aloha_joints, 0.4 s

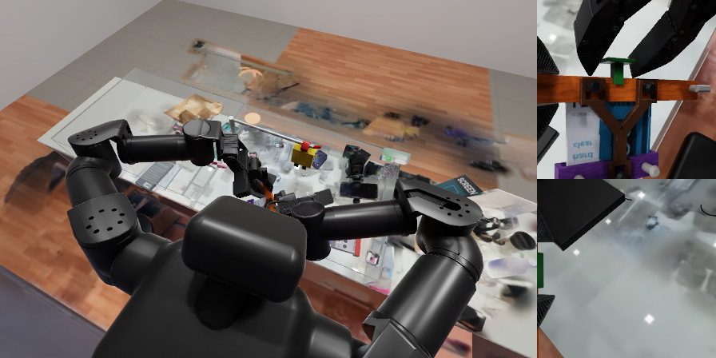R joints -95 -26 111 -139 158 -68 -22, 352 38 112, 32 33 -89, -66 -59 -45, 44. L joints -73 64 -84 -122 -10 -5 -59, 383 106 137, 11 -41 -91, -46 79 -41, 24. Camera 22 -66 894, 46 21 -86, 41 -91 0
[-1.267, 1.119, -1.463, -2.121, -0.178, -0.095, -1.035, 0.23, -1.660, -0.449, 1.931, -2.423, 2.765, -1.184, -0.389, 0.43]

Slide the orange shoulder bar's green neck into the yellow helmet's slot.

[-1.267, 1.119, -1.463, -2.122, -0.178, -0.095, -1.035, 0.00, -1.709, -0.505, 1.875, -2.527, 2.720, -1.234, -0.424, 0.47]
